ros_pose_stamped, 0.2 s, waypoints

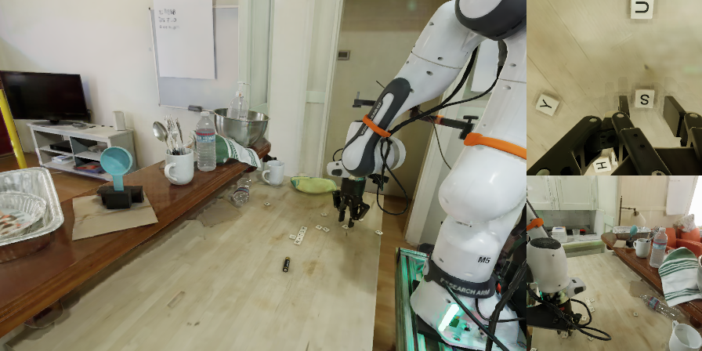R 261 -234 25, 1 0 -100, -83 56 -1, 39. Camera 224 637 525, 34 -86 -39, -92 -39 4
pose: {position: {x: 0.2614, y: -0.2336, z: 0.0254}, orientation: {x: -0.470, y: 0.883, z: -0.001, w: 0.004}}
gripper: {position: 0.0392}

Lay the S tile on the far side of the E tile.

pose: {position: {x: 0.2616, y: -0.2324, z: 0.0188}, orientation: {x: -0.469, y: 0.883, z: 0.002, w: 0.002}}
gripper: {position: 0.0385}
